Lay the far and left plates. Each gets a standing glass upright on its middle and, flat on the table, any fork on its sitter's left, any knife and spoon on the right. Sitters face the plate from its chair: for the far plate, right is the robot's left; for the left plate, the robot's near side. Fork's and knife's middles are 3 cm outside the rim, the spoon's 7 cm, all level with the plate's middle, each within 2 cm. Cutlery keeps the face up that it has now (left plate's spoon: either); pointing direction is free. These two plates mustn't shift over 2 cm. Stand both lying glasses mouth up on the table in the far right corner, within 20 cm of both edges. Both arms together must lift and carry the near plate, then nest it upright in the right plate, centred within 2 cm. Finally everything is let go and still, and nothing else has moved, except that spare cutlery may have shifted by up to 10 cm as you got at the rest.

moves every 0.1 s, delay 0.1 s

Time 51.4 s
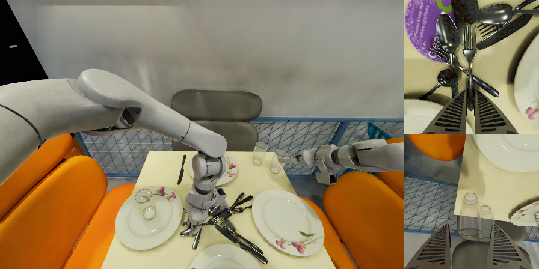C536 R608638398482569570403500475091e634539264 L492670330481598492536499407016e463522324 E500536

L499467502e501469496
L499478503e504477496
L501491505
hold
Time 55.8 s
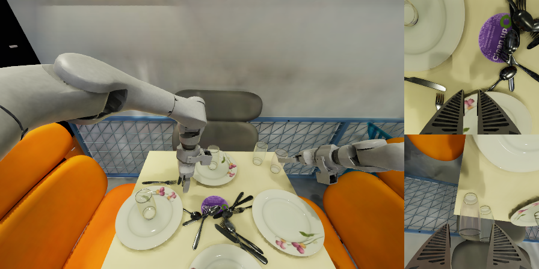C536 R608638398482569570403500475091e634539264 L487657366487599497523500403029e458518324 E500536

L558500467500491500500
L556502467499491500500
L544503472499493500500
L534501480500495500500
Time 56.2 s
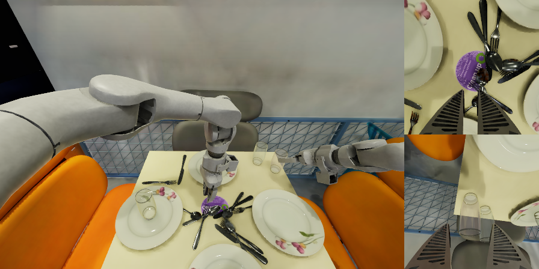C536 R608638398482569570403500475091e634539264 L511656354490599496536500407029e468524323 E500536

L517500491
L504500497
hold
hold
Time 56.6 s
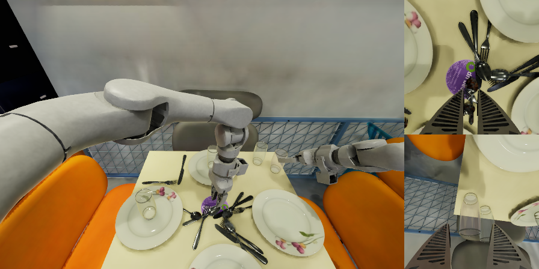C536 R608638398482569570403500475091e634539264 L517656350490599496539500408029e474525321 E500536

hold
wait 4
L501513500500501500523
L501526500500501500523
L502529500500500500513
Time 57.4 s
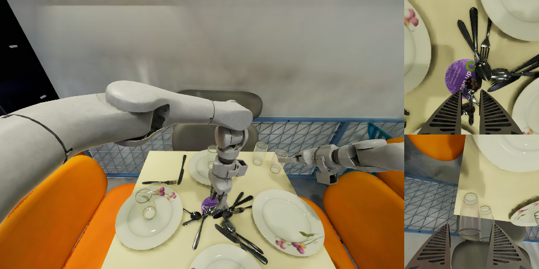C536 R608638398482569570403500475091e634539264 L517658350490599496539500408039e474526321 E500536

L503526500e516509494
L503519500e515503494
L506511503
L504505503
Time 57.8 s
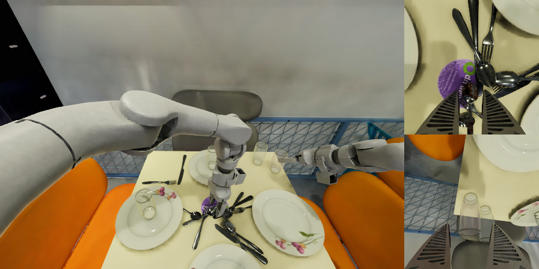C536 R608638398482569570403500475091e634539264 L517669349489599495539500408051e479530319 E500536

L501502502
L500501502
L500501502
L500501502
L500501502
hold
